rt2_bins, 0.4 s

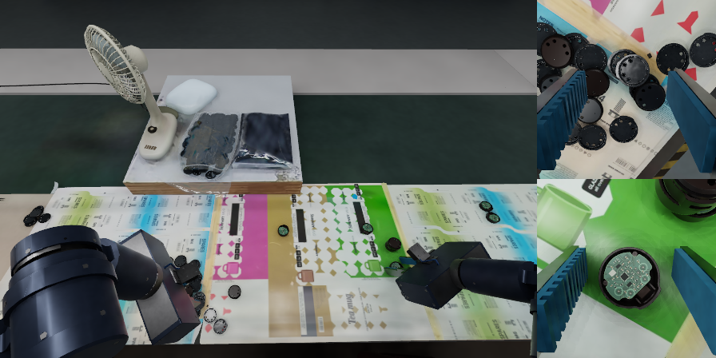R 461 -222 16, 35 21 -91, 50 -87 -1, 44. L 390 249 88, 8 -11 -99, -82 -57 0, 43. Camera 291 95 610, 59 -1 -81, -1 -100 1

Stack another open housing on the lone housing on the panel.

0 134 146 160 128 124 127 132 128 128 128 128 128 128 137
